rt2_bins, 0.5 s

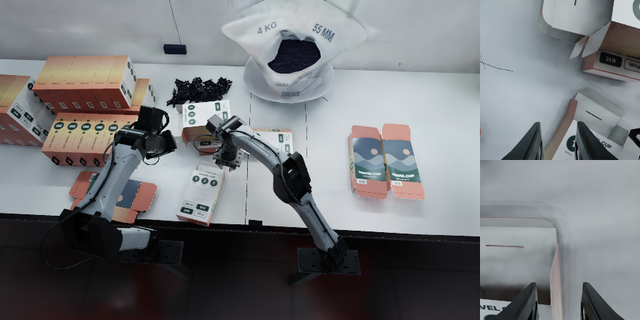R 313 67 75, -7 14 -99, -22 -97 -12, 32. L 314 266 209, 49 -3 -87, 33 -92 22, 25. Camera -171 -16 987, 49 3 -87, 5 -100 -1

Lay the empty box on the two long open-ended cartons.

0 128 130 111 119 133 127 172 128 128 128 128 128 128 188
